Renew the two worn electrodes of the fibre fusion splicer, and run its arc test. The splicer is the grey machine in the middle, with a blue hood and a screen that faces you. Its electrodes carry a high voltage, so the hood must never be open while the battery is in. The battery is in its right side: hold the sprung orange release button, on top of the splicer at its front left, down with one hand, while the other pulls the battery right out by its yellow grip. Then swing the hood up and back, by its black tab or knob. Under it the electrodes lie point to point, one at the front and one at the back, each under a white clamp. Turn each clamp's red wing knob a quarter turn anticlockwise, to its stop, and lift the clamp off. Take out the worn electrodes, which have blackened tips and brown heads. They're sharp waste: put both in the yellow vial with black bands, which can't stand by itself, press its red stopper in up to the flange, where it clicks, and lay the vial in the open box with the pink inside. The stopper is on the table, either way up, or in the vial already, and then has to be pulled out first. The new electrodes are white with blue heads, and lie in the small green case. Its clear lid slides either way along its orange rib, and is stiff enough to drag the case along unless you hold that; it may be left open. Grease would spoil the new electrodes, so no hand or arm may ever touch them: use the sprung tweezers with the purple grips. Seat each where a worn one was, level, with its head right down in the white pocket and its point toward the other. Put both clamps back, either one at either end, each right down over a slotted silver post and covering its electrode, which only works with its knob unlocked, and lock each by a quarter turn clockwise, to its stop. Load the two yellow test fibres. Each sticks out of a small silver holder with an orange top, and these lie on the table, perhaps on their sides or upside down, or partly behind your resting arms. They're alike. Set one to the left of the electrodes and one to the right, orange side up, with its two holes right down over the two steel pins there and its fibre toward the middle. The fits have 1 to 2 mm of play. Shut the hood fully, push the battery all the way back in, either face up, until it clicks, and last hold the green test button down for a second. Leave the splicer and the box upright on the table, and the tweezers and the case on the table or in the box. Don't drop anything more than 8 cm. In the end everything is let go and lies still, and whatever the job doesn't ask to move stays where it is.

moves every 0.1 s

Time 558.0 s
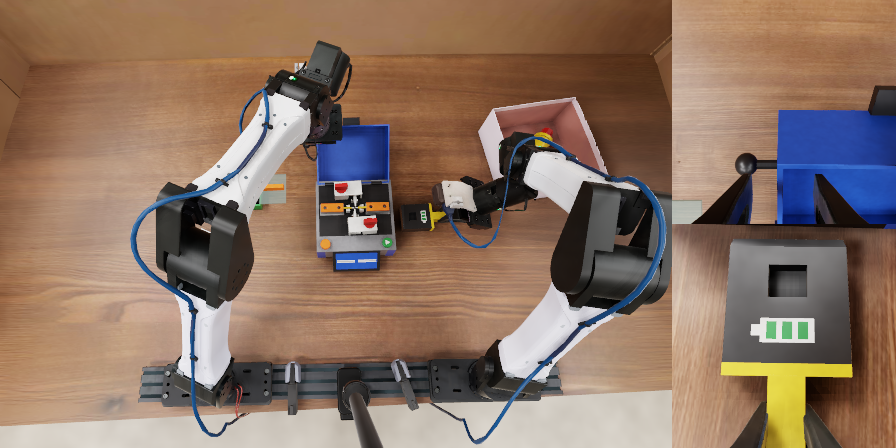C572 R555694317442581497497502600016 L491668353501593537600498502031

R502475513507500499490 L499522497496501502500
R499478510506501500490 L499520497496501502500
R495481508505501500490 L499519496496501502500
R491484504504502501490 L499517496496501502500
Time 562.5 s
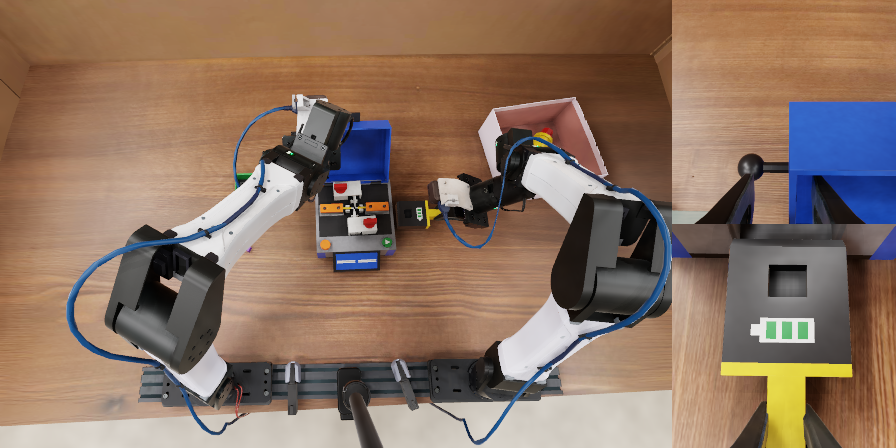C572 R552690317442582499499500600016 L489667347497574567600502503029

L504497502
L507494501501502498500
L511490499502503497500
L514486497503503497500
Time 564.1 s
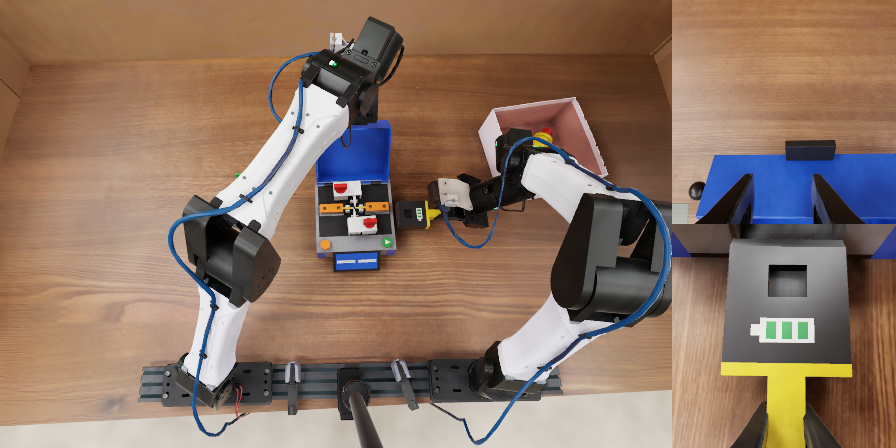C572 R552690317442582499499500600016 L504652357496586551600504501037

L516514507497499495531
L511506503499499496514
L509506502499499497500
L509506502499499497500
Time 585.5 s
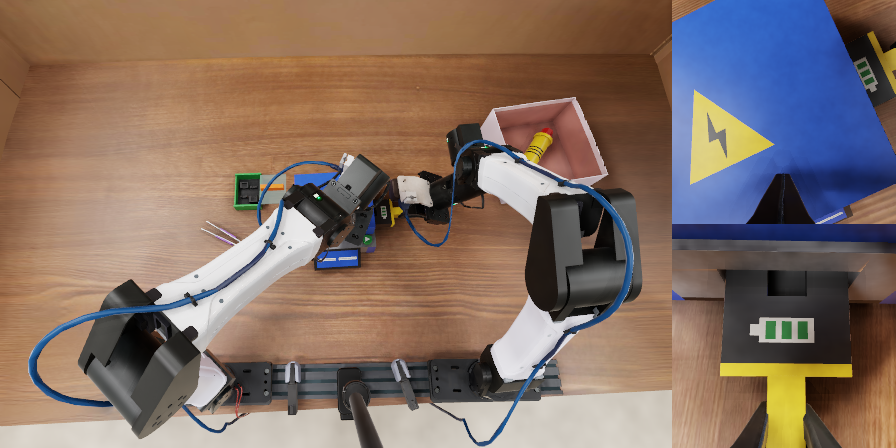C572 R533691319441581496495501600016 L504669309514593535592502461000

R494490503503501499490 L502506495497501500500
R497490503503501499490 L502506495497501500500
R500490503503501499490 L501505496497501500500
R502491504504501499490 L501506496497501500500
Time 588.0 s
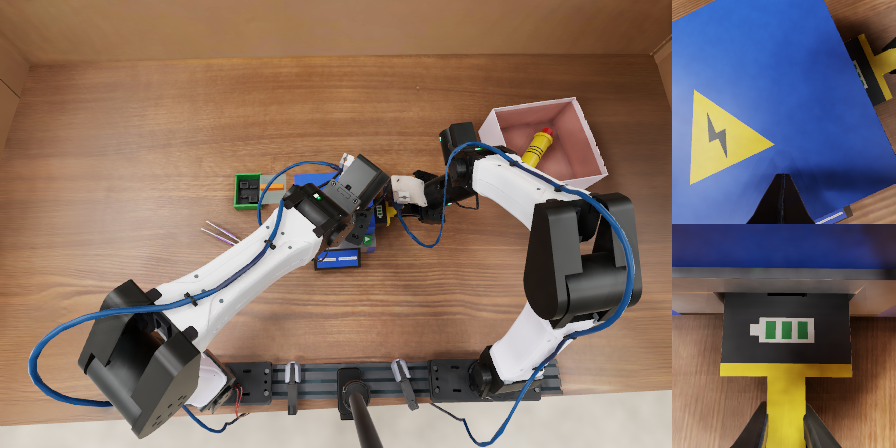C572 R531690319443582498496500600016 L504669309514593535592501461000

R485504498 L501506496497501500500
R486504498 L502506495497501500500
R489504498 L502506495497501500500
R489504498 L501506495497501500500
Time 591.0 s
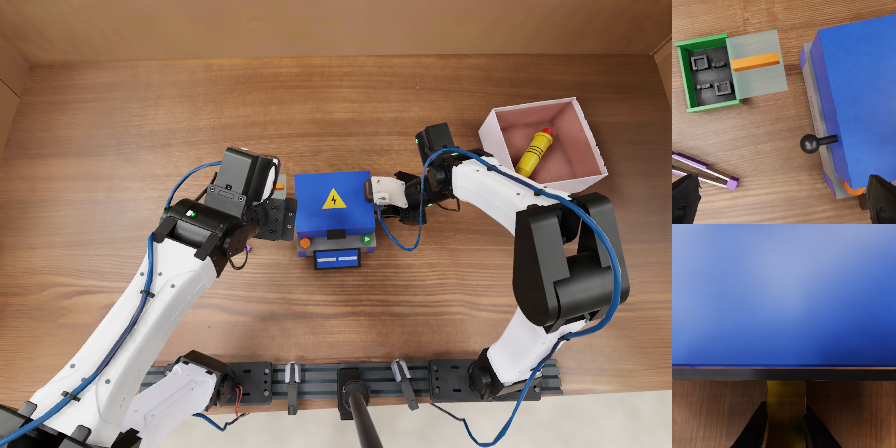C572 R522690319443582498496500600016 L465658309508589545599498486087

R509501498 L442478507514495501512
R513501498 L457491500512499502500
R517501496 L479495498508502502500
R522501495 L490490501507503502500
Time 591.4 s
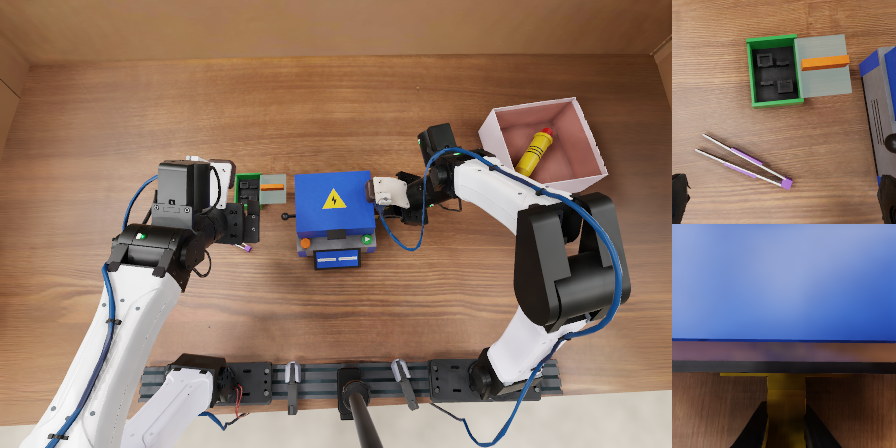C572 R523690318442582498496500600016 L452659308506586550600498491095

R525501495 L497483506508503502500
R528501496 L497482506507502502500
R529501496 L496482506507501502500
R529500496 L496482506507500502500
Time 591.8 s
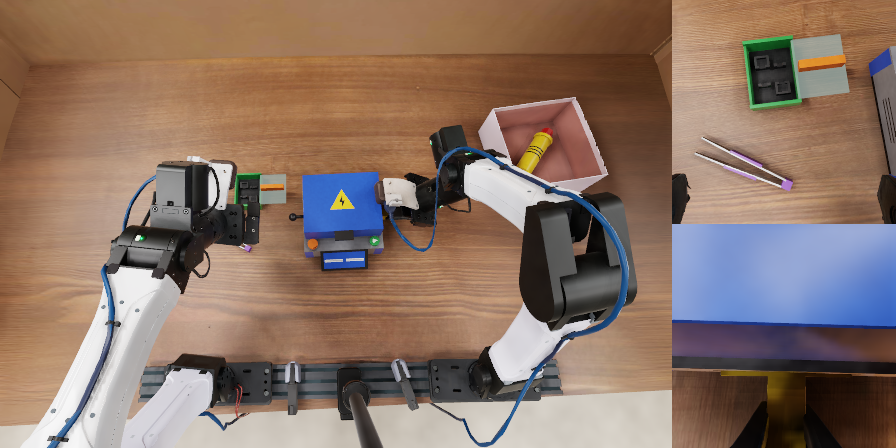C572 R527691318440580497495500600016 L452659308507586551599499489095

R527500497 L497483506506500502500
R525500497 L497487505505499501500
R521500497 L498490505504499501500
R518500497 L498491505503499501500
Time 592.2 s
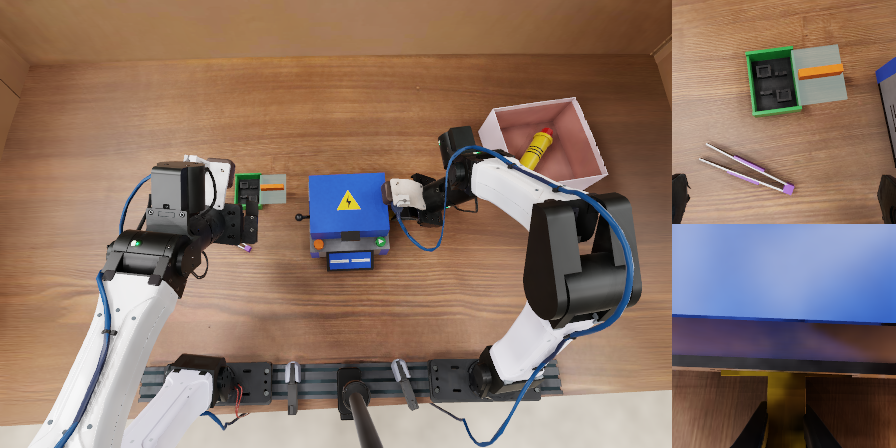C572 R530691317440580497494500600016 L452656308507584554599499489095

R517500497500501497490 L499493504
R517500497500501497490 L499496503
R515500498500501497490 L499499501
R512500498500501497490
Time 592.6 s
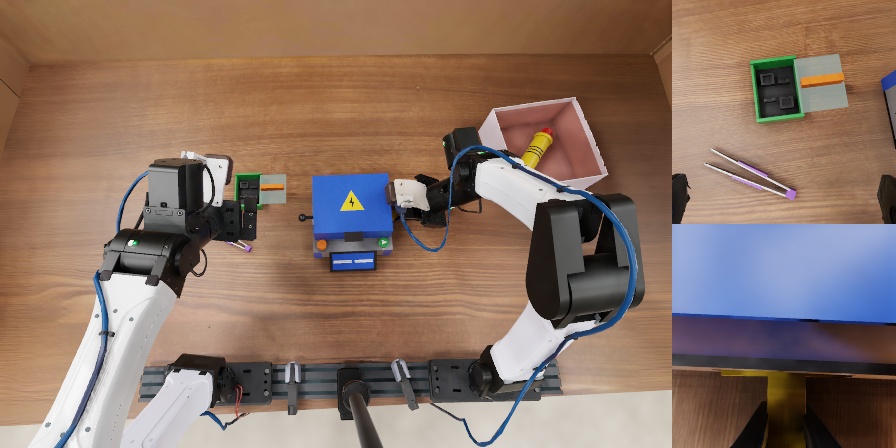C572 R532690317440580497494500600016 L451655309506583556599500489095

R510500499500501497490
R508501499500501497490
R507501500500501497490
R505501500
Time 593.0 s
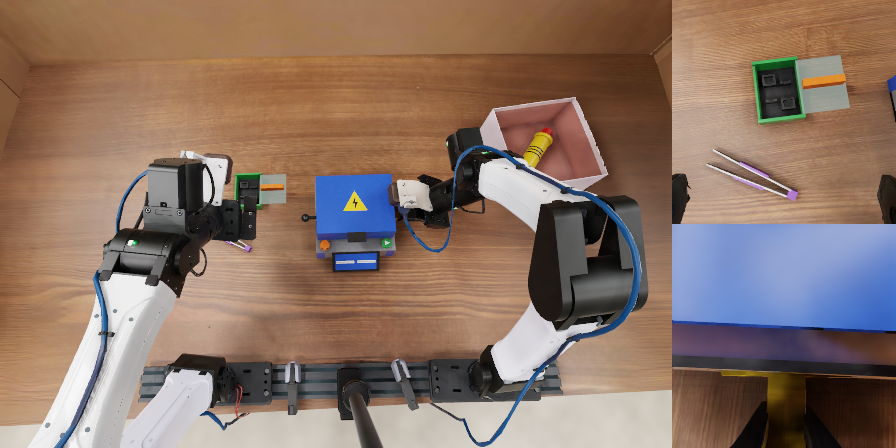C572 R533690317440580497495500600016 L451654310505583556599501489095

R504501501
R503501501
R503501501 L500502499
R503501501
R501502501
R499502501
R497503500
R495503500
R495503500
R495503499
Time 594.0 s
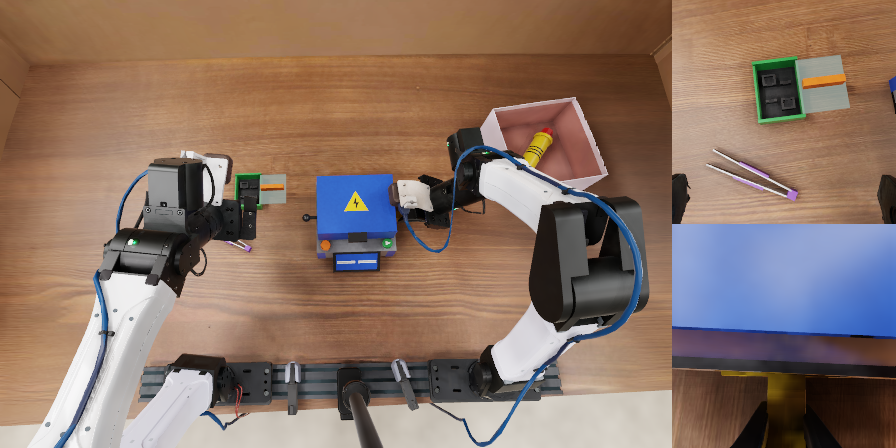C572 R533690316441581497495500600016 L451655310505583556599501489095

R495503499
R495503499
R495503499
R495503499
R496503499
R497503500
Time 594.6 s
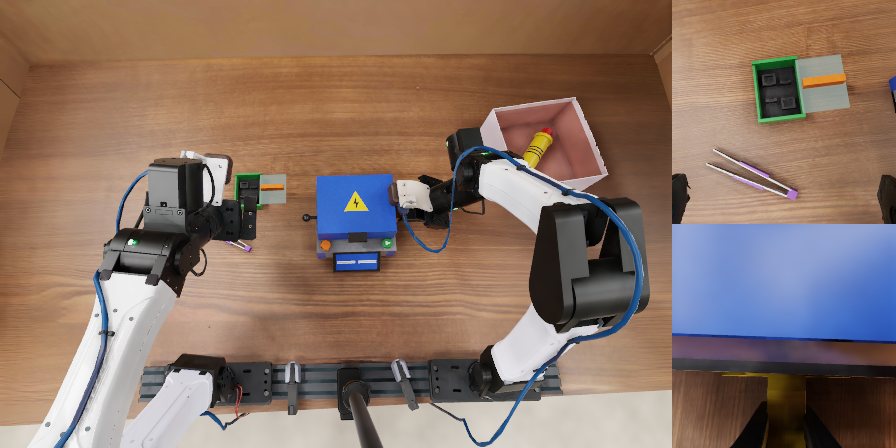C572 R533690316442581497496501600016 L451655310505583556599501489095

R497503500
R498503500
R498503500
R498503500
R498503500
R497502500
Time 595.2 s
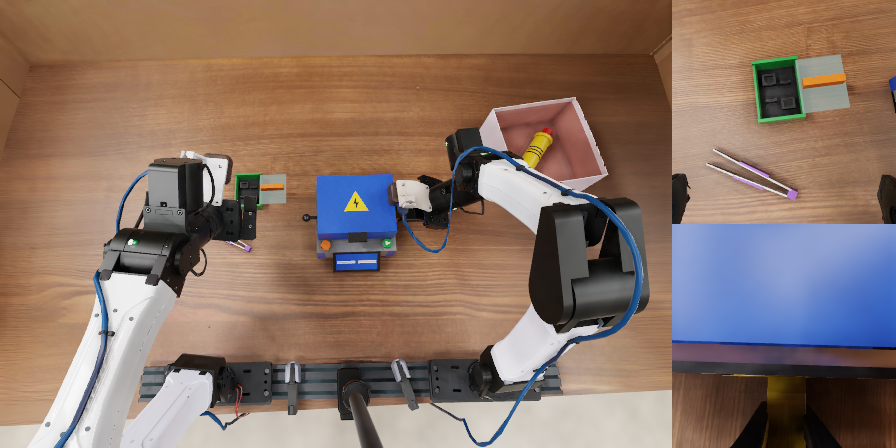C572 R533690316442581497497501600016 L451655310505583556599501489095

R497502499500500500490
R497502499500501500490
R496502498
R496502498
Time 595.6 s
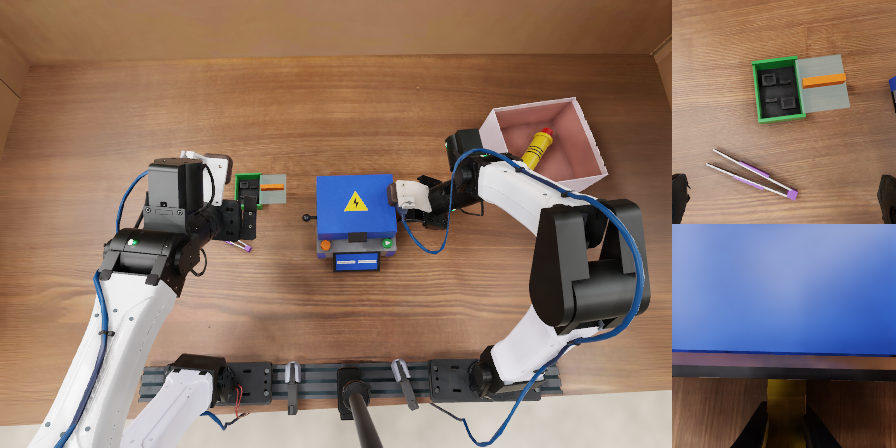C572 R533690316442581498498500600016 L451655310505583556599501489095

R496501498
R497501498
R497501498
R497501498
R497501498
R497501498
R497502498
R498501499
R500500500500500500490
R500500500500500500521
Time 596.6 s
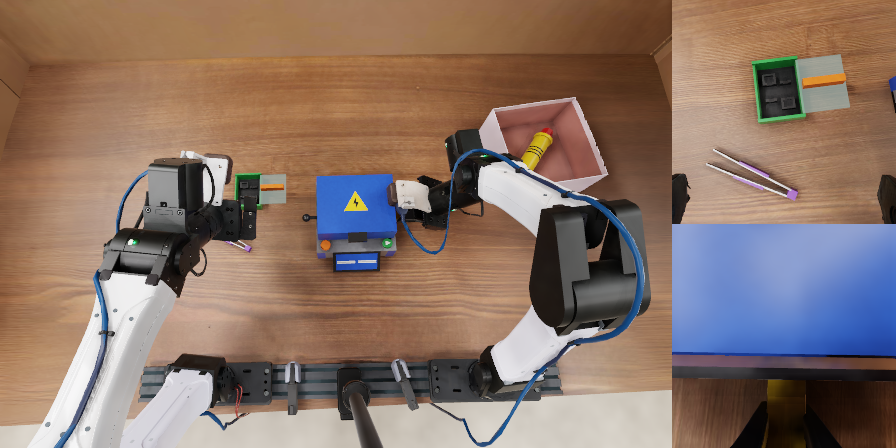C572 R533690317442581499498500600019 L451655310505583556599501489095

R500500500500500500521
R500500498499500500514
R500500497
R500500497
R501500497
R503498503501501500500
R505496507
R508493509502502500500
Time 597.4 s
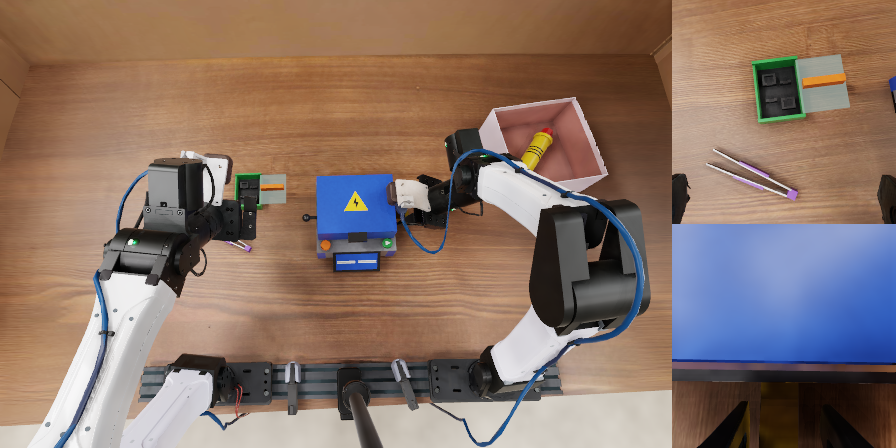C572 R533690317442581499498500600036 L451655310505583556599501489095

R509490512503503500500
R510486513504502501500
R511482512504502500500
R514475511504501500500
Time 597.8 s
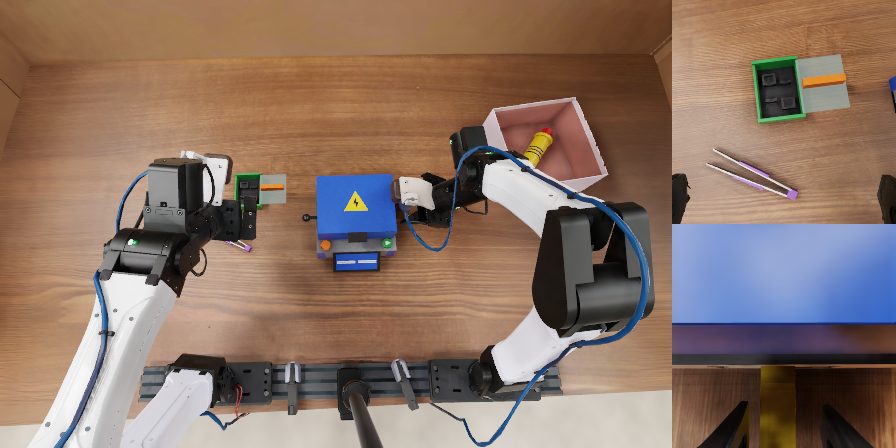C572 R534688317442581499500501600036 L451655310505583556599501489095

R517469510504500500500
R513446509508501495500
R507426507512501490500
R494425491516503483500
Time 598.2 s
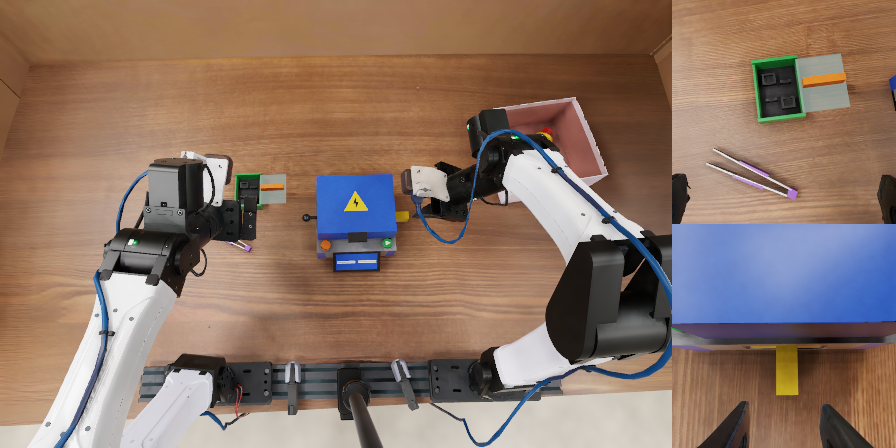C572 R537671316447585503501496600036 L451655309505583555599501489095

R482436474517504479500
R468469454512507475500
R464497446509511472500
R483529458505514474464
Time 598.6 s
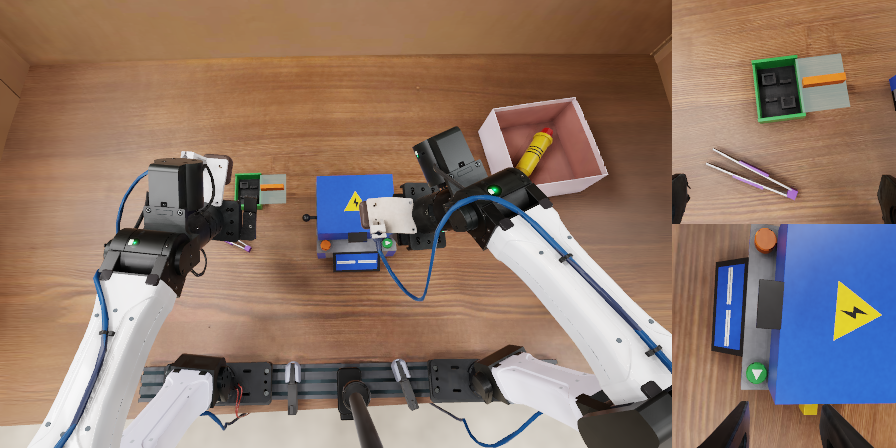C572 R521658299465592516492480598023 L451655309505583555599501489095

R504543478506517478464
R518542498504516485489
R516535505503511490500
R510520508502507495500
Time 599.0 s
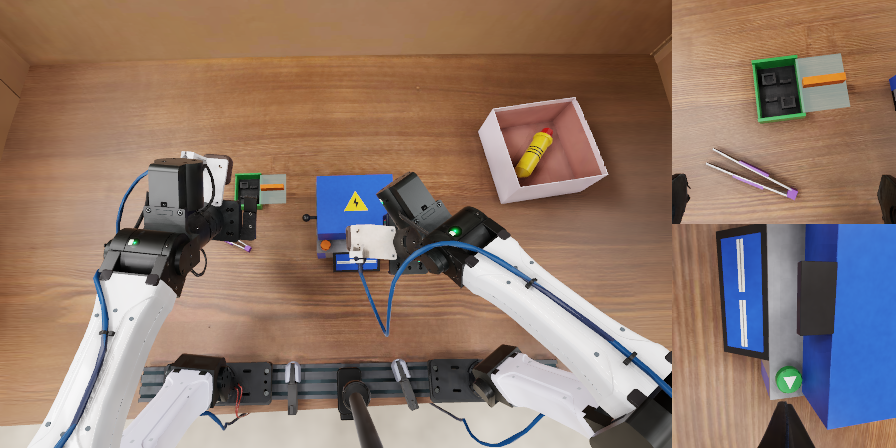C572 R523669296479595523501476597000 L451655309505583555599501489095

R508513504500504496500
R506509503500502496500
R505509503500502497500
R505509503499502497500
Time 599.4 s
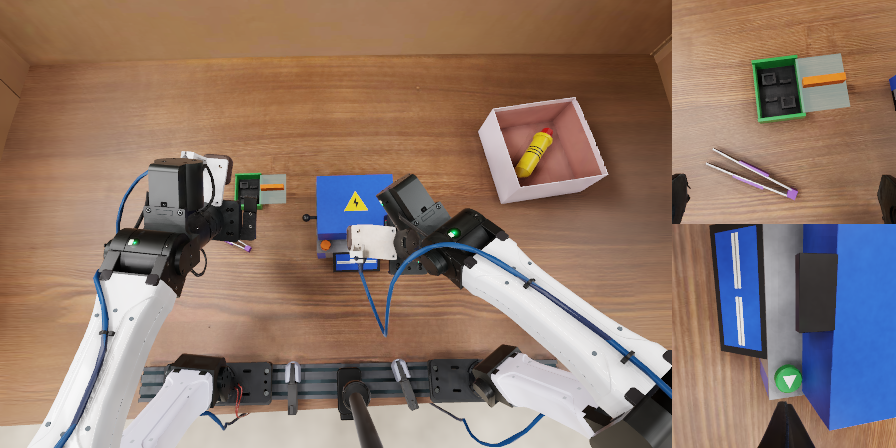C572 R523670296480595524502476597000 L451655309505583555599501489095

R505509502499502497500
R504507502499501497500
R503505502
R501503501
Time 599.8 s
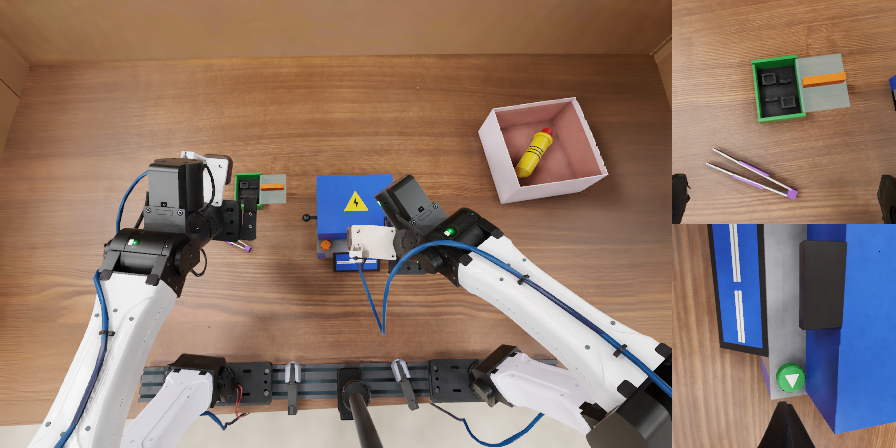C572 R524671296483596523502477597000 L451655309505583555599501489095

hold
hold
hold
R500510502
R499520504500500501500
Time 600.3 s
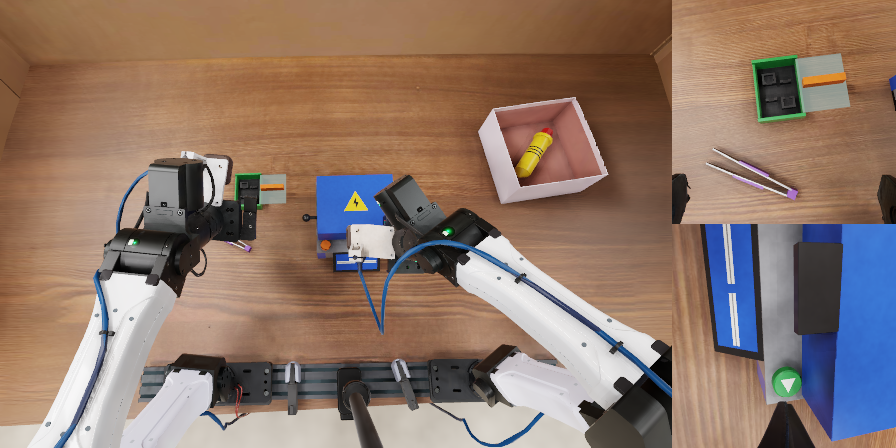C572 R523673297482595524502475597000 L451655309505583555599501489095

R500526503
R502526503
R502519503499501500500
R501514502
